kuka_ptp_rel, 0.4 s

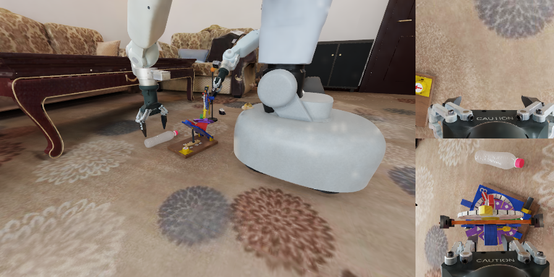R joints 12 33 -79 97 120 -32 -1, 406 -95 280, 6 66 -75, 21 -74 -64, 41. L joints -19 -23 84 -91 55 -46 32, 393 394 211, 0 0 -100, -1 100 0, 100. Camera -126 840 474, 47 -78 -41, -86 -52 0

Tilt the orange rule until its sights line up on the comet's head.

R: PTP_REL {A1 1.61, A2 0.27, A3 -2.42, A4 -0.24, A5 0.30, A6 1.01, A7 -1.42}
R: GRIP(0.0)
L: GRIP(100.6)
